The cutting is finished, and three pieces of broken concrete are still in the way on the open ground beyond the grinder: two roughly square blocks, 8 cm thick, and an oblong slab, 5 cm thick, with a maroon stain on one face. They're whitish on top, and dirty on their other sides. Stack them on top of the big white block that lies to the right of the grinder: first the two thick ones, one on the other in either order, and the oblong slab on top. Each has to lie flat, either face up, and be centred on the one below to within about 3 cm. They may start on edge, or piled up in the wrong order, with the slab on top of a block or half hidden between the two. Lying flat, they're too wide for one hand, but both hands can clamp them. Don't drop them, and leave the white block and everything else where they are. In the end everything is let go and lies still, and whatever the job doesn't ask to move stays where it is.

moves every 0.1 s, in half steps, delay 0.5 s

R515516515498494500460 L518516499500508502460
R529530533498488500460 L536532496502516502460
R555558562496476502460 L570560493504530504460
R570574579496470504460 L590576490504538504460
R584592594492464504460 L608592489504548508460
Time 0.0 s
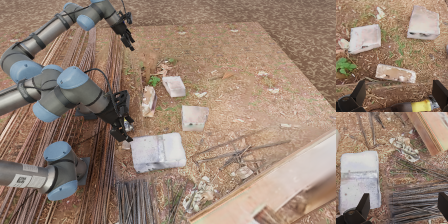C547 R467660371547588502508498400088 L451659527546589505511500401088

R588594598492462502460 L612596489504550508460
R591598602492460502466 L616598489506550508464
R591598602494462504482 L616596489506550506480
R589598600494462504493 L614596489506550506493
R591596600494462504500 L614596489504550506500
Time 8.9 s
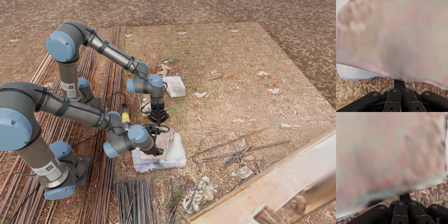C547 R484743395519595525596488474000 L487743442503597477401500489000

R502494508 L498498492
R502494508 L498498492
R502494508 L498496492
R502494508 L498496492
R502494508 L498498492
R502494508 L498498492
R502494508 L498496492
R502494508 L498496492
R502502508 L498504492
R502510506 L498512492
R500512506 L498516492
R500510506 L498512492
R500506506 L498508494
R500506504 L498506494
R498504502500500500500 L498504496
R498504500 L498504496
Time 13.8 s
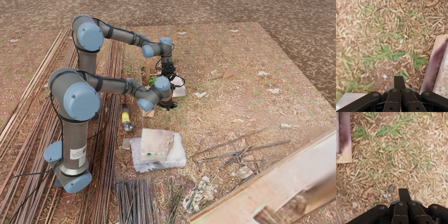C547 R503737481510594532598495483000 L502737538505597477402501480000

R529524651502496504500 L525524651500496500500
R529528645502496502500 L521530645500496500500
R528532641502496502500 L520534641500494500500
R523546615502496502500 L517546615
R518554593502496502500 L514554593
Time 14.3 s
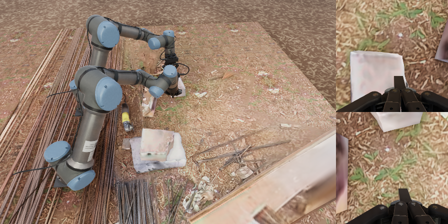C547 R511742515507593535599498487000 L507741572506597477403500477000

R508558554 L508558554
R503552530 L505552532
R500532510 L502532510
R500514506 L500516504
hold
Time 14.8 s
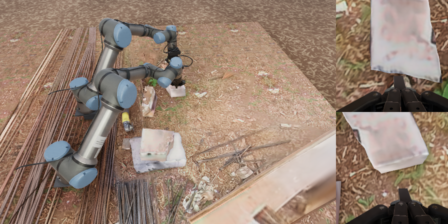C547 R517750544504593537600499491000 L512750601506597477403500474000

hold
hold
hold
hold
hold
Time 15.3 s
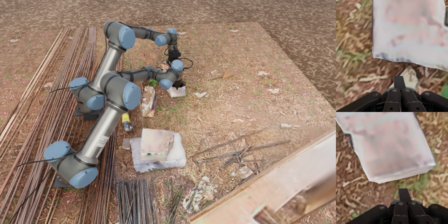C547 R518757548504593537600500491000 L512756605506597477403500474000

hold
R498524504 L500522498
R498546506500502502500 L500542496
R496570510 L498564492
R496576510498504502500 L497568488
R497558520 L499554480500502500500
R497538526 L503534474
R497512522 L503516478
R495504512 L501508486
R494496506502500500500 L502502492
R496494506 L502500492
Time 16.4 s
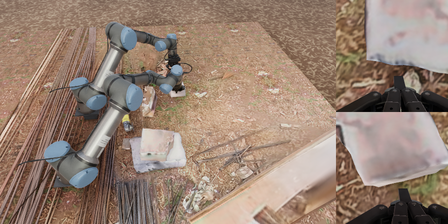C547 R517770550504593536599500489000 L512768603506597477403500475000

R496492506 L504498494
R494490508 L504498492498502500500
R494490508502498500500 L504498490
R494488510 L503498488
R494488510 L503500488
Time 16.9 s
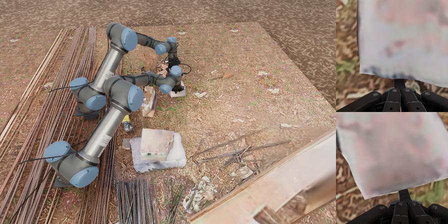C547 R516772554504593537599500489000 L512771600506597477403500475000

R494488510 L503500488
R494488510 L503498488
R494488510 L503498488
R494488510 L503498488
R494488510 L503498488
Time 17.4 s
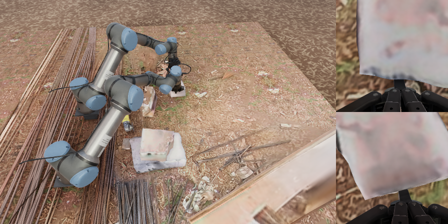C547 R516772554504593537599500489000 L512771600506597477403500476000

R494488510 L503498488
R494488510 L503498488
R494488510 L503498488
R494488510 L503498488
R494488510 L503498488
R494488510 L503498488
R494488510 L503498488
R496488510 L504498490
R498486510504498498500 L504496492
R498478510 L504488492
R497470512 L504482490
R497444512 L504456490
R497422512 L506434490
R496390510 L506402490
R494374510 L506386490
R494366498 L503378478
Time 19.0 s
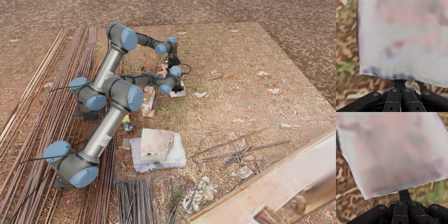C547 R516771554504593537599500489000 L512770600506597477403500476000

R491372488 L503382468
R488392464 L497402444
R488408450 L495416430
R483436427 L490444408
R480450417 L487458396
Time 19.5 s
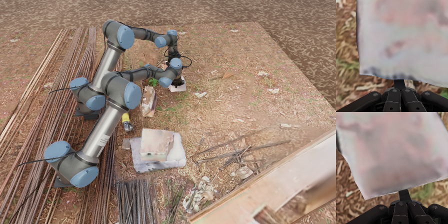C547 R516752553504593537599500489000 L512751599505597477403500476000

R477464397 L487472378
R477464389 L484472371
R477466383 L482474363
R477466383 L482472365
R479466383 L482472365
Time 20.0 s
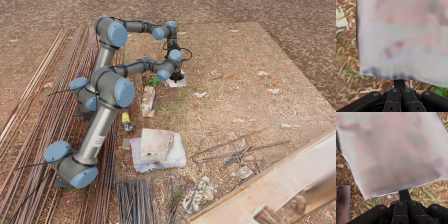C547 R513736539504593537599500489000 L509735585505597477403499476000

R477468381 L482474363
R477468381 L480474363
R477468381 L482474363
R477468381 L482474365
R477468381 L482474365
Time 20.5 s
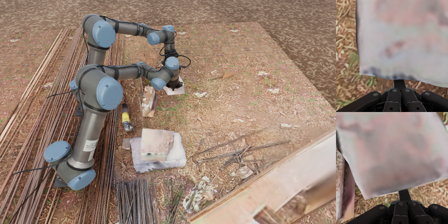C547 R509731511504593537599500489000 L504730557505597477403499476000

R477468381 L480474365
R479470381 L480474365
R477472379 L478474363
R477472379 L480474365
R477472379 L480474363
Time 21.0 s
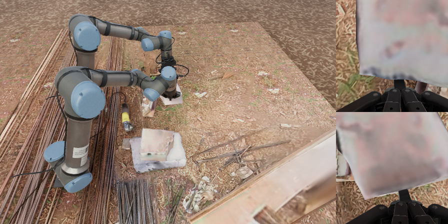C547 R504726482504593537599500489000 L500725528505597477403499476000

R477472379 L480474365
R477472379 L478474365
R477472379 L478474365
R477474379 L480474365
R477474379 L478474365
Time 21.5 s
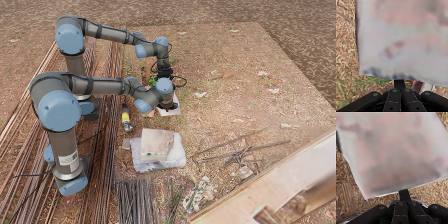C547 R499721453504593537599500489000 L495721499505597477403499476000

R477474383 L478474369
R477474387 L480472375
R480484401 L485480389
R482492415 L488486400
R485514435 L491510422
